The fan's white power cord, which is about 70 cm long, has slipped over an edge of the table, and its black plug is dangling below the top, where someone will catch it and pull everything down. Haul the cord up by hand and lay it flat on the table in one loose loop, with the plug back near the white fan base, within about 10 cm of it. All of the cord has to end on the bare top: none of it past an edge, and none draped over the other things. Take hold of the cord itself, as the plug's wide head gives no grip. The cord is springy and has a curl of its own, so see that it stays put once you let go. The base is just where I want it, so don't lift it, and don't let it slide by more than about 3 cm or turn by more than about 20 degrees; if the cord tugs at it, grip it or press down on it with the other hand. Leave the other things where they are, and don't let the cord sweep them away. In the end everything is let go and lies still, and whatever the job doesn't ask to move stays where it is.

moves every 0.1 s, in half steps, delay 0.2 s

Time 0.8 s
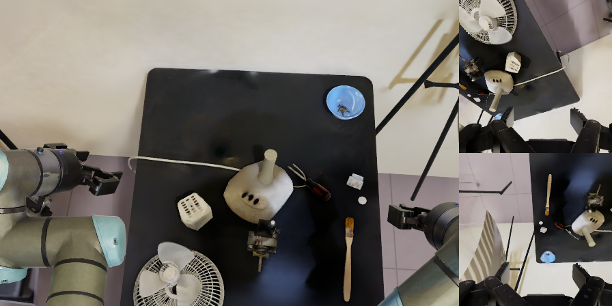C563 R580725337508585551401502512087 L436754372539581544421505561077

L460622587512564488491
L460622587510564487500
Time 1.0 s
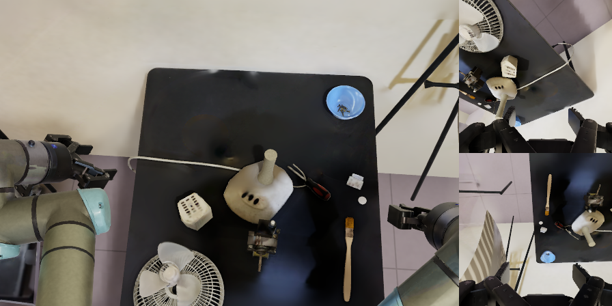C563 R580725337508585551401502512087 L432765379551577538435506576073

L458624587512564488492
L458624587512566488500
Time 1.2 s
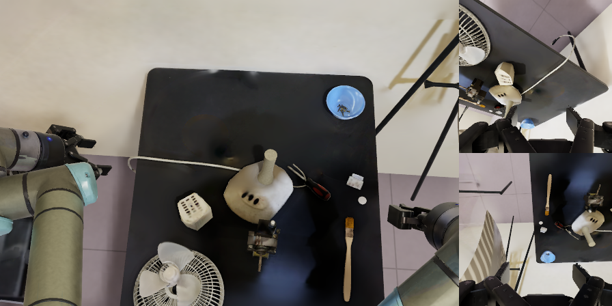C563 R580725337508585551401502512087 L429776387561574529452505588068

L459624585512566488492
L459624585510566487495
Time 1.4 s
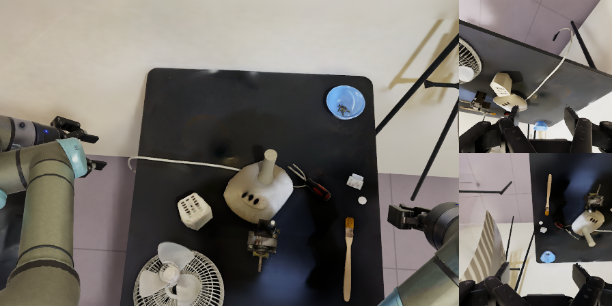C563 R580725337508585551401502512087 L425787395568571518472503596064

L459624583510564487491
L459626583510562487495
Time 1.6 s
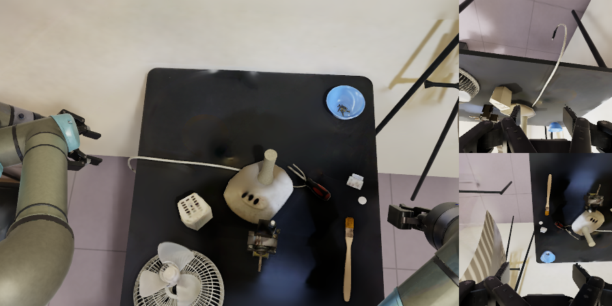C563 R580725337508585551401502512087 L422799403574567505493500600060

L464624577510556487491
L469624572508552489495
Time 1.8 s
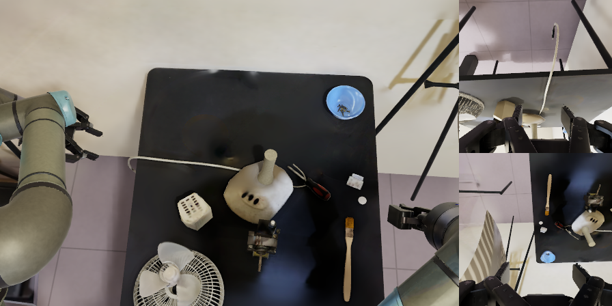C563 R580725337508585551401502512087 L418810411576564492513497599055

L479622559505538493500
L486620550505528495500
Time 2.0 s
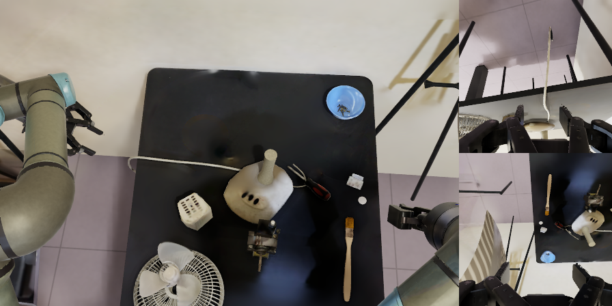C563 R580725337508585551401502512087 L414821418576562480530493595051

L497616536503514496500
L501612531502508498500
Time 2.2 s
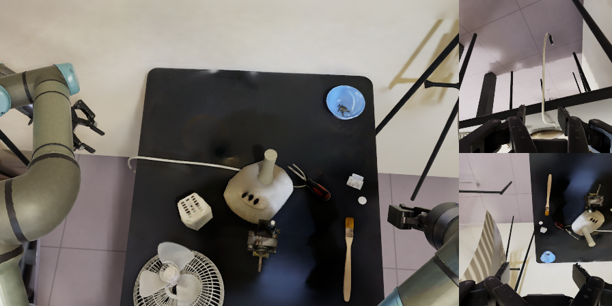C563 R580725337508585551401502512087 L412832424575561473541490591048

L505600523
L503590523
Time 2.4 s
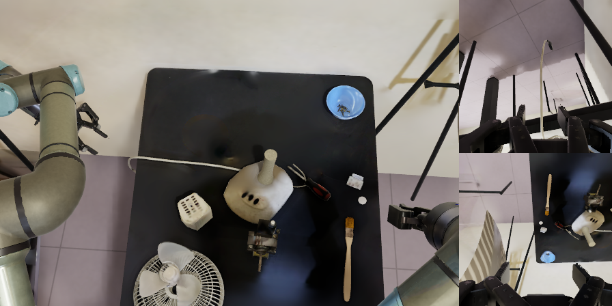C563 R580725337508585551401502512087 L412842427574560470545489589048

L504566517
L502550510
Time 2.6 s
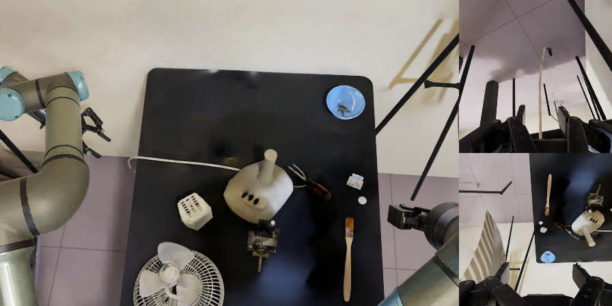C563 R580725337508585551401502512087 L412851430574560470545488588048

L503524505
L502512502
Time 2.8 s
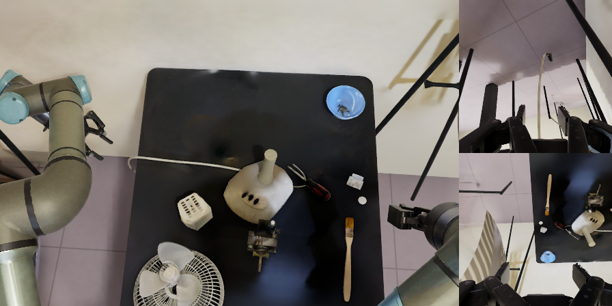C563 R580725337508585551401502512087 L412857431574560470546489588048

hold
hold
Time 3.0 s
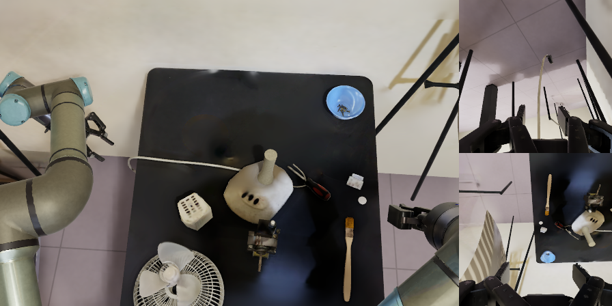C563 R580725337508585551401502512087 L412859431574560470546489588048

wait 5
L509510497498500498500
L515520496499502494500
L529540492500502488500
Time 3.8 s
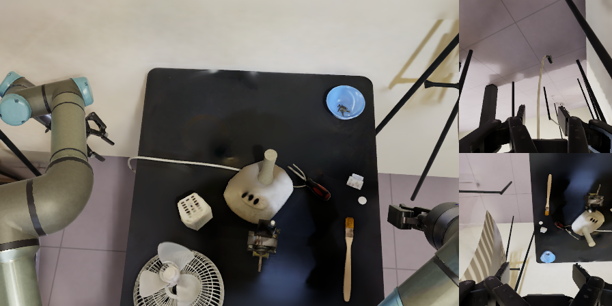C563 R580725337508585551401502512087 L412859431574560470546489588048

L538554490502504484500
L549568487501504480493
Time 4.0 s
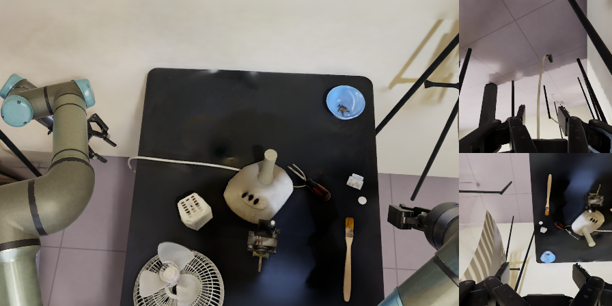C563 R580725337508585551401502512087 L414861431575558469546488588048

L550574488501506478493
L549572487501504478490
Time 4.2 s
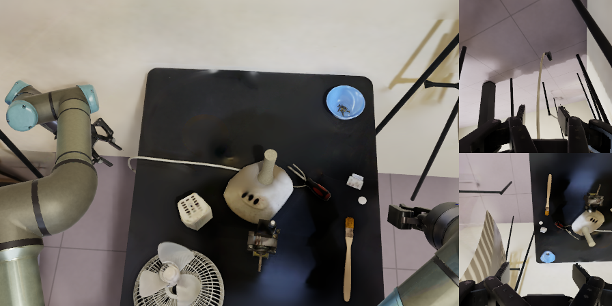C563 R580725337508585551401502512087 L418866430578554469546485588048

L547568487503504480500
L536550489502504486500
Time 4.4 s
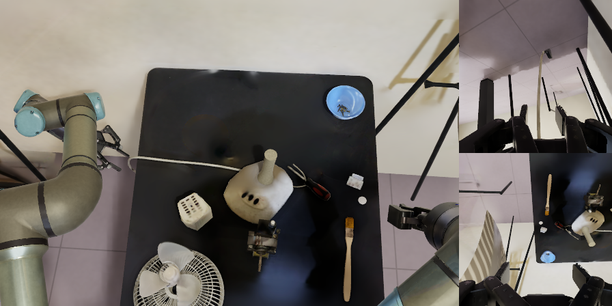C563 R580725337508585551401502512087 L422873429581549467546482587042

L527536494502504490500
L512516498501502496462
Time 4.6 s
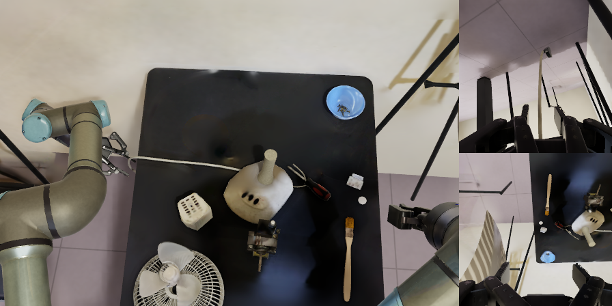C563 R580725337508585551401502512087 L427879428583544467546478586038

L504508499500500498462
L500500500500500500463
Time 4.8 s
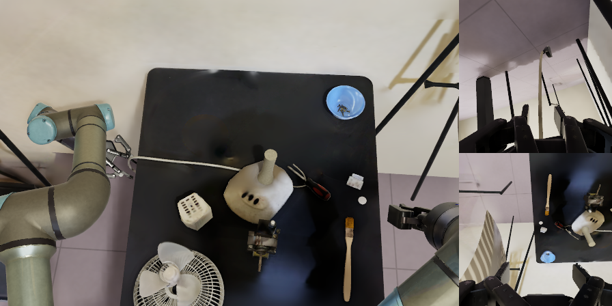C563 R580725337508585551401502512087 L429882427584542466546477586038

L498498500500500500478
L498498500500500500492
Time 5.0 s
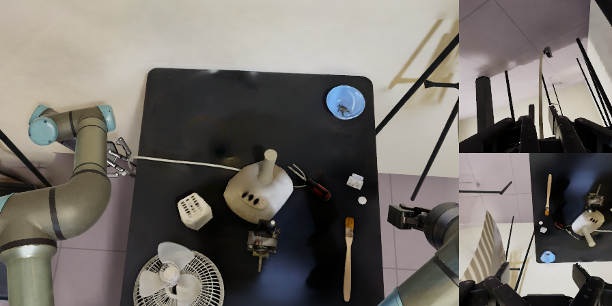C563 R580725337508585551401502512087 L429883427584542466546477586015

hold
hold
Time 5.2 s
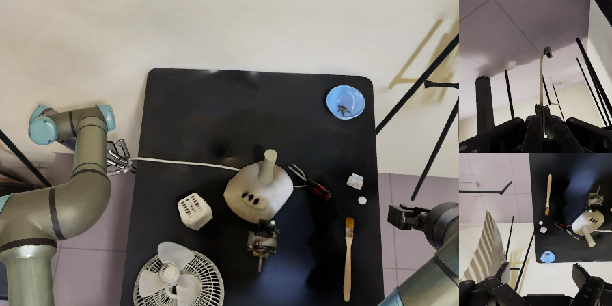C563 R580725337508585551401502512087 L429882427584542466546477586005

hold
hold
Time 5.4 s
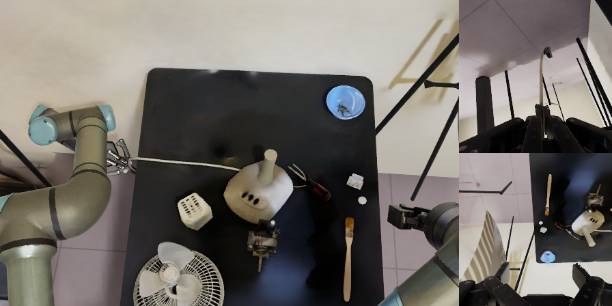C563 R580725337508585551401502512087 L429882427584541466546477586005

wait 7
L495486503505504507496
L489474504508508515496
L476444509515518533496
L472426512522524544496
